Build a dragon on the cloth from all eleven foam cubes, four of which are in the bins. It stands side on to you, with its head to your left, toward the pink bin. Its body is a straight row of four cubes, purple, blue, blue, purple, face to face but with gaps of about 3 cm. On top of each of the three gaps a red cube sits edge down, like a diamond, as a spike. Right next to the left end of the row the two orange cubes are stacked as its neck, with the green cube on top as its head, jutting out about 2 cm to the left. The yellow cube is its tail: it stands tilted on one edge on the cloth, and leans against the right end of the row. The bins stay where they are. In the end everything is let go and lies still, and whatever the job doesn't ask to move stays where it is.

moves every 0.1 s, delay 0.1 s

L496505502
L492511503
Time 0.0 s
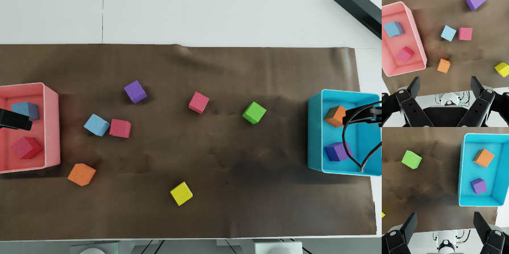C583 R613632267501600495600498494088e608581153 L407623264501600494599498489087e405583155

L480526508
L469539514501499500500
L455555519502497500500
L446566521502495500500
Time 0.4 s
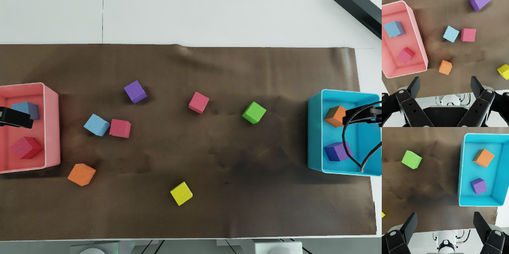C583 R613632267501600495600498494088e608581153 L402629267501600494600498491087e405583155

L442572522502494501500
L441574522502493501500
L443573522502491501500
L443572522503491501500
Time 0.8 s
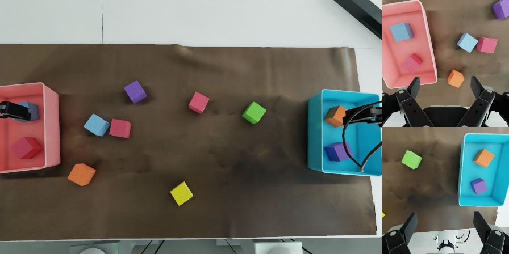C583 R613632267501600495600498494088e608581153 L386651274501600495600499499087e402585159

L444571523503490501500
L444571524503490500500
L445571525503490500500
L445571526504491499500
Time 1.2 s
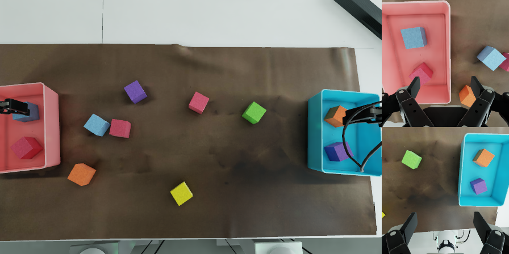C583 R613632267501600495600498494088e608581153 L368673280499600496600501510087e398588167

L448568526503492499500
L451564525503494499500
L458553524503496499500
L464543524503498499500
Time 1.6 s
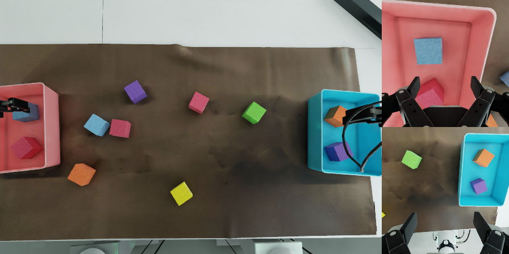C583 R613632267501600495600498494088e608581153 L353695285499600497598501519087e394595178

L474528521
L481517517
L488507514
L493500511503501499500
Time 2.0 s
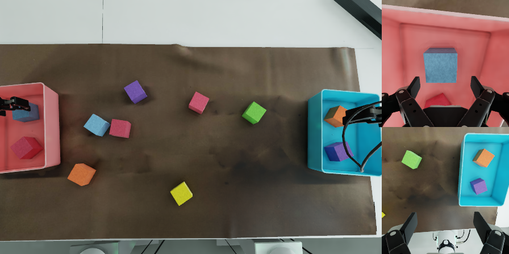C583 R613632267501600495600498494088e608581153 L345705288499600497598502521087e390601185

L496497509503501499500
L497497507503501499500
L497497507
L497498506
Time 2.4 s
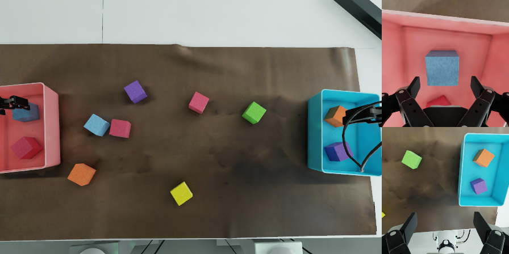C583 R613632267501600495600498494088e608581153 L344705289499600498598502521087e390601186

L497498505
L498499503
L499500502
hold
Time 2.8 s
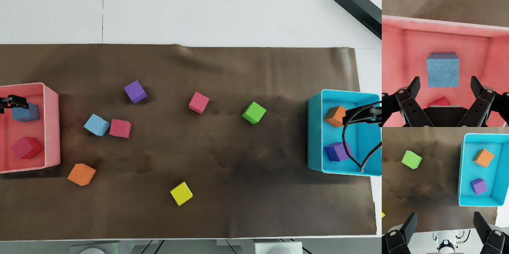C583 R613632267501600495600498494088e608581153 L344705290500600500598500520087e390601186

hold
hold
L500505501
L500508500
L499517500
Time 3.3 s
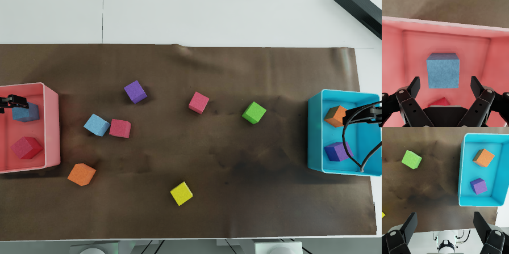C583 R613632267501600495600498494088e608581153 L344705291500600500598500520087e390602186

L499525499
L499530498
L499531496
L500524495
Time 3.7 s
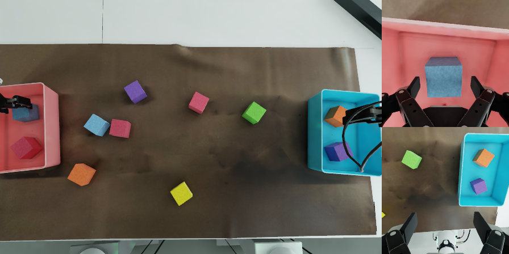C583 R613632267501600495600498494088e608581153 L343712291499600500598501520087e389604188

L501516495
L502507495
L503501495
L503499495
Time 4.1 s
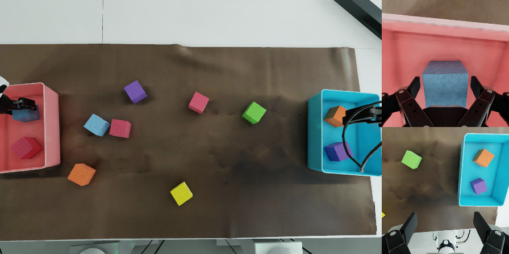C583 R613632267501600495600498494088e608581153 L342717291499600500598501520087e388606190

L503498495
L503498495
L503498495
L503497496
L503497497
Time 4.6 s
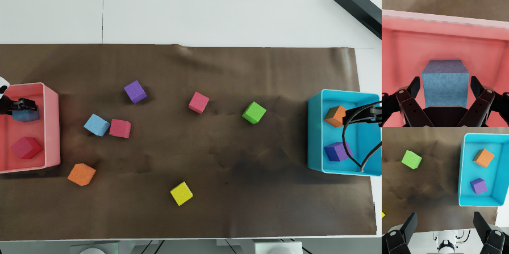C583 R613632267501600495600498494088e608581153 L342718291499600500598501520087e388606190

L502497498
L502499499
hold
hold
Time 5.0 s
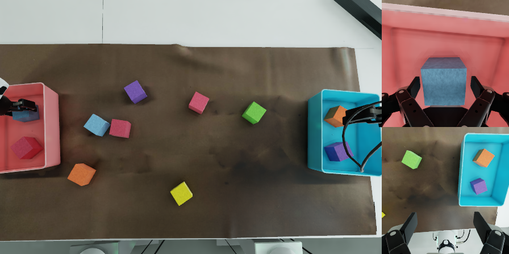C583 R613632267501600495600498494088e608581153 L343717290500600500598500520087e389605189

L499501501
L499501501
L499501502
L499501502
L499501502
L499501502
L499501502
L499501502499499500460
L499500502499499500460
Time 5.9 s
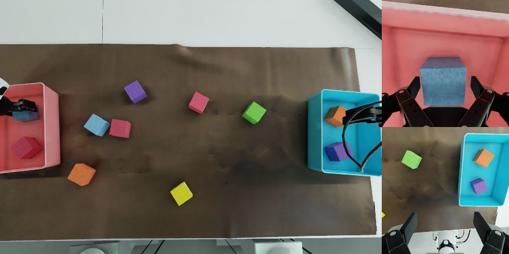C583 R613632267501600495600498494088e608581153 L343717290500600500598500520087e389605189

L499500502499499500460
L499500501499499500460
L499501501499499500460
L499501500499499500460
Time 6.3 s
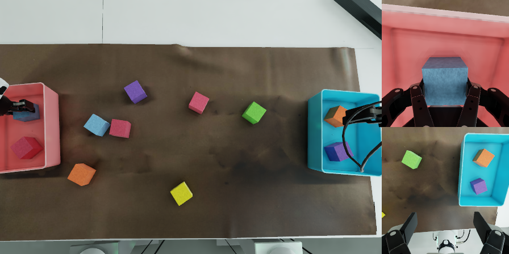C583 R613632267501600495600498494088e608581153 L343717290500600501598500520062e389605189

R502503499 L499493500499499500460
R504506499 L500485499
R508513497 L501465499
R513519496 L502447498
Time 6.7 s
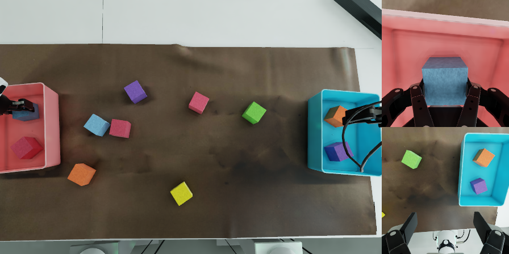C583 R614632267501600495600498493088e608581153 L343715291500600500598500520062e389605189

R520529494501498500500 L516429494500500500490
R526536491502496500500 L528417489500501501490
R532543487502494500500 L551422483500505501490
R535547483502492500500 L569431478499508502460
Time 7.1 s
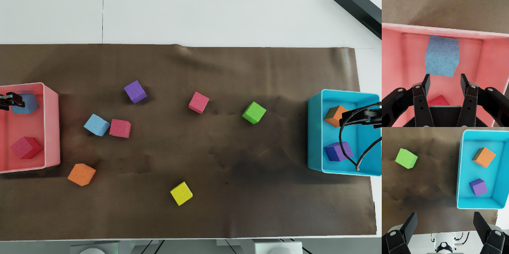C583 R618641267501600494600499495088e609581152 L347697292502600501598498519052e391600185

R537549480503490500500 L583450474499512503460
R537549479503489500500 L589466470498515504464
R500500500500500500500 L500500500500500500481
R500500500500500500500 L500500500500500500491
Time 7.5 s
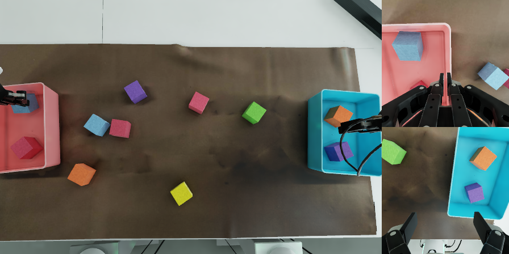C583 R628655264500600494600500502088e610580150 L371681291503600501600497507005e397593176

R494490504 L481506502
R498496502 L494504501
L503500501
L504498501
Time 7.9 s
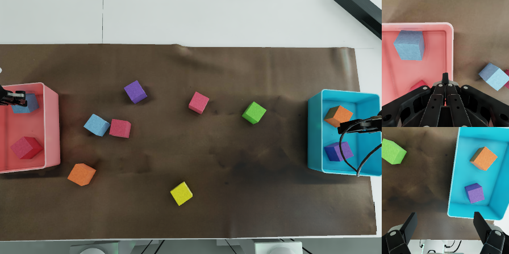C583 R627655265500600495600500503088e610580150 L367682291503600501599497510000e397593176

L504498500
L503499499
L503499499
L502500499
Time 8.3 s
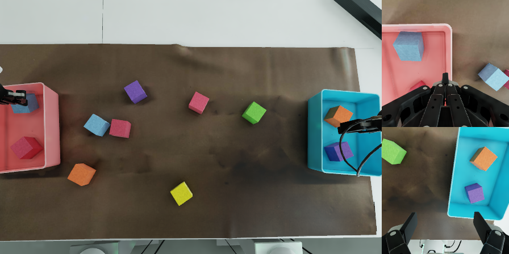C583 R627654265500600495600500502088e610580150 L368682291503600501600497509000e397593177

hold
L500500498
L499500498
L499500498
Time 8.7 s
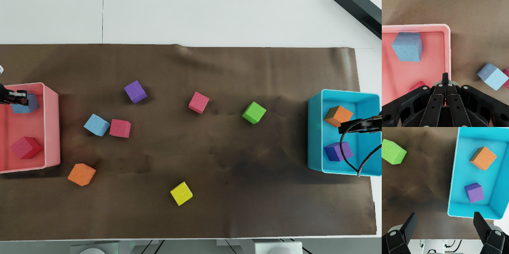C583 R627654265500600495600500502088e610580150 L369682291503600501600497508000e397593177

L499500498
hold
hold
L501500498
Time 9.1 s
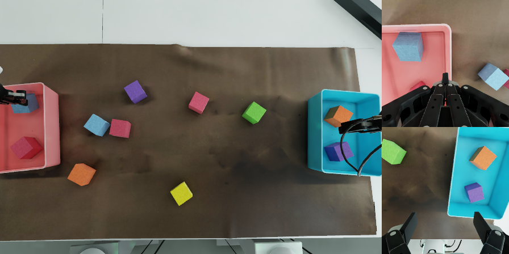C583 R627654265500600495600500502088e610580150 L368682291503600501600497508000e397593176

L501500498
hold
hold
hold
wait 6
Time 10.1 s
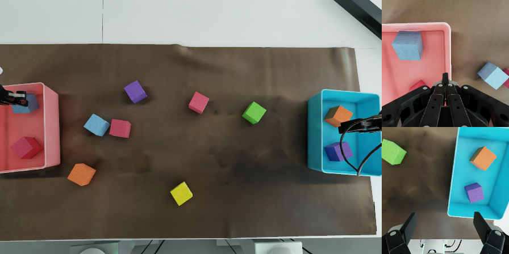C583 R627654265500600494600500502088e610580150 L369682291503600501600497508000e397593176

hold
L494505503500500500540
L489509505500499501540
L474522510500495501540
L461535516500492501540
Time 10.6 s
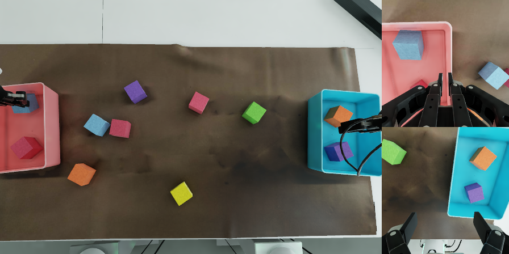C583 R627654265500600494600500502088e610580150 L367682290503600501600497509026e396594177

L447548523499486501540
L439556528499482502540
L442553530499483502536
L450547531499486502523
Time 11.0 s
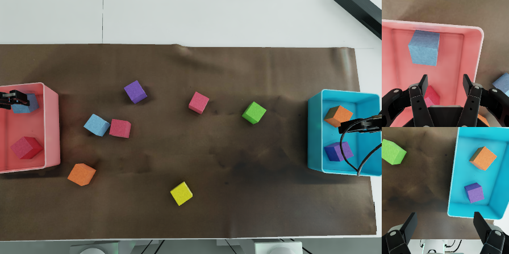C583 R627654265500600494600500502087e610580150 L354693292502600500598498520070e393598182

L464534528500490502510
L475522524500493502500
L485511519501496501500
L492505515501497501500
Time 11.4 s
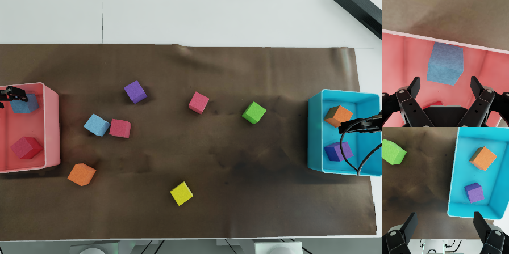C583 R627654265500600494600500502087e610580150 L343704296500600499596500528087e389606190

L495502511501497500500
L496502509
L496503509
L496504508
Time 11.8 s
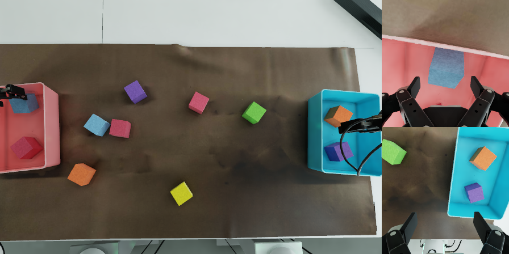C583 R627654265500600494600500502087e610580150 L342704298500600500596500528087e389607191

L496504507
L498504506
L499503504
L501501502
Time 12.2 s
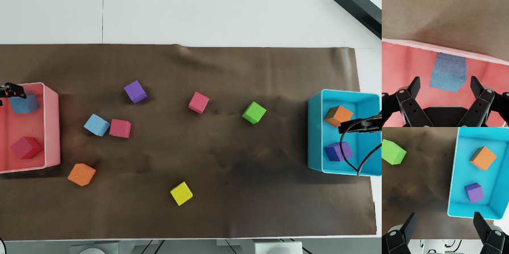C583 R627654265500600494600500502087e610580150 L341705299500600501595500530087e388608192

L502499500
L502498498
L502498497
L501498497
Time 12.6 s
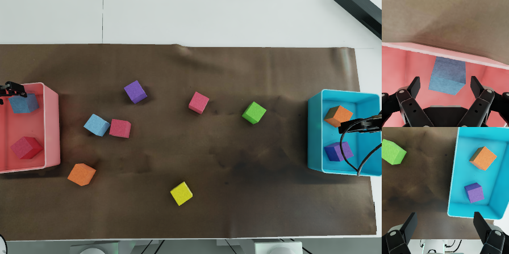C583 R627654265500600494600500502087e610580150 L341705300500600501595500531087e388609193

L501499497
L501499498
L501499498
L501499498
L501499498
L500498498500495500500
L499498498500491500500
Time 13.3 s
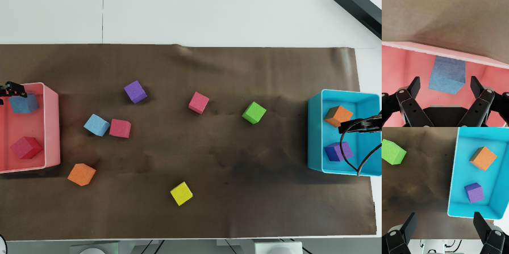C583 R627654265500600494600500502087e610580150 L341705300500600500595500531087e388609193

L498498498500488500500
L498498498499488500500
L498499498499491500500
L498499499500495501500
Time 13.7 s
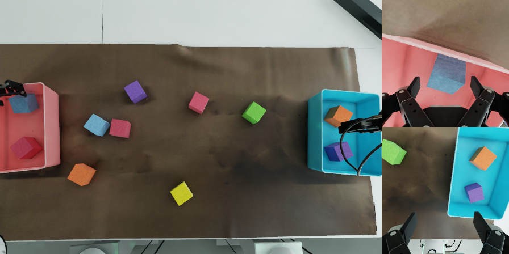C583 R627654265500600494600500502087e610580150 L341705300500600500591500541087e388609193

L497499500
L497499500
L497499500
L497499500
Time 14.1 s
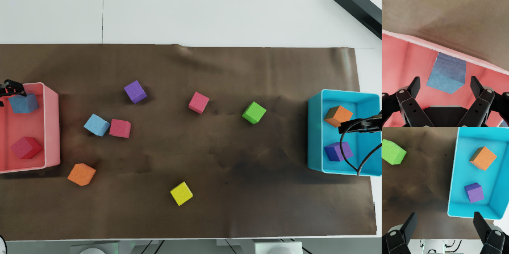C583 R627654265500600494600500502087e610580150 L341705300501600500590500543087e388609193

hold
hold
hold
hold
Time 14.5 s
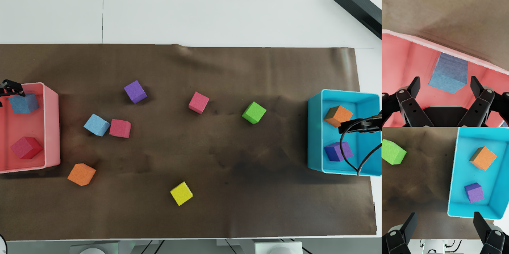C583 R627654265500600494600500502087e610580150 L340704299500600500590500544087e388609193

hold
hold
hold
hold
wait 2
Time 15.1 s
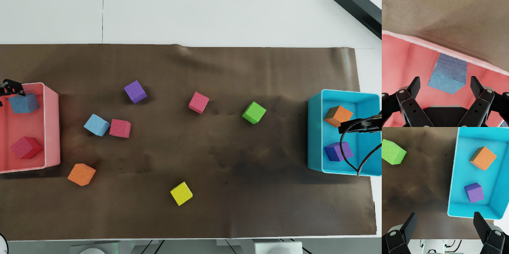C583 R627654265500600494600500502087e610580150 L341704300499600500590501544087e388609193

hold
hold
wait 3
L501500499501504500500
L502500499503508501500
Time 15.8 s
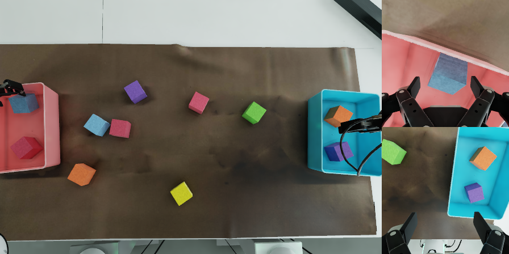C583 R627654265500600494600500502087e610580150 L341705300499600500590501544087e388609193

L504500497506517502500
L506499495508524503500
L509501493511528503500
L510502491513530503500
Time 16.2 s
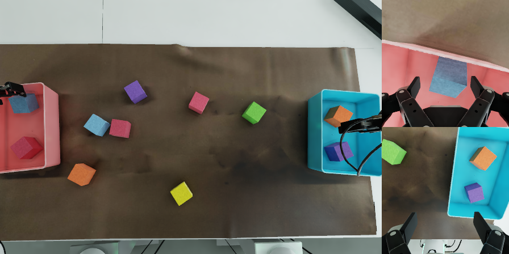C583 R627654265500600494600500502087e610580150 L340705301497600507595500531087e389606191

L509506490514525502500
L507509490515520501500
L505512491514513501500
L504514494513509501500
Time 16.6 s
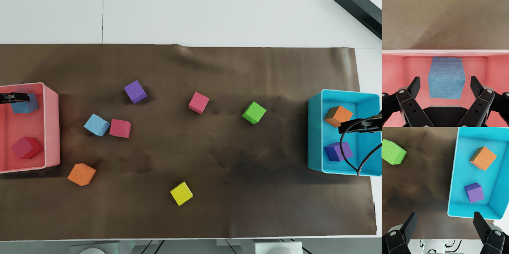C583 R627654265500600494600500502087e610580150 L342708300497597523599500510087e389601185

L504513496510506501500
L504512498507505501500
L504509499504504500500
L503505501502504500500
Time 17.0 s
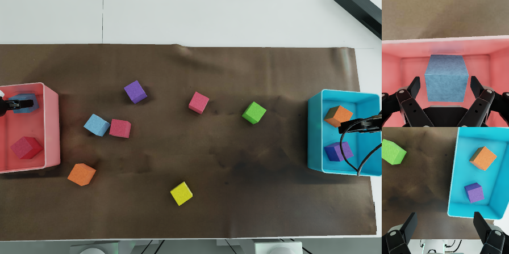C583 R627654265500600494600500502087e610580150 L342712299497595532600501507087e389599183

L502501502501504500500
L502499503501504500500
L502499503501504500500
L502499503501504500500
L501499503501504500500
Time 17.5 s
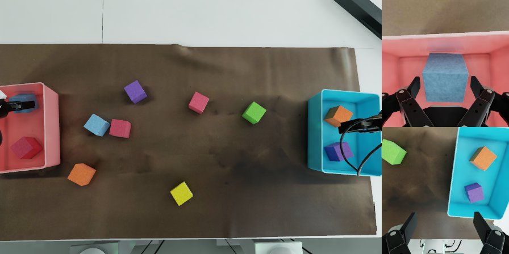C583 R627654265500600494600500502087e610580150 L343714298497594533600501507087e388599183

L501499502
hold
hold
hold
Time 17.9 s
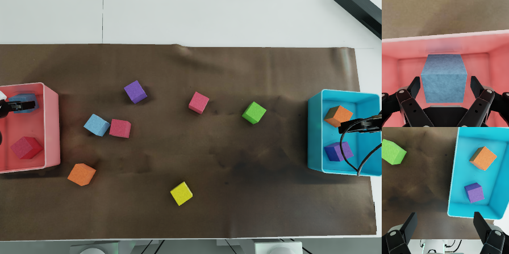C583 R627654265500600494600500502087e610580150 L343713298498594534600501504087e388599182

hold
hold
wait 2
L499500501500499500460
L499500501500499500460
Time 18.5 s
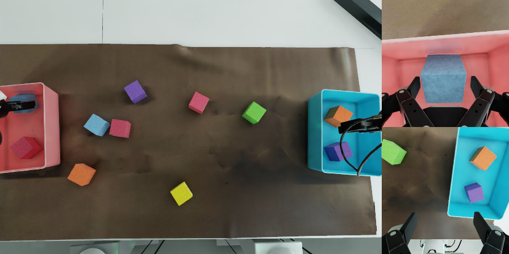C583 R627654265500600494600500502087e610580150 L343713299498594534600501503087e388599182

L499500501500499500460
L499500501500499500460
L499500501500499500460
L499499501500499500460
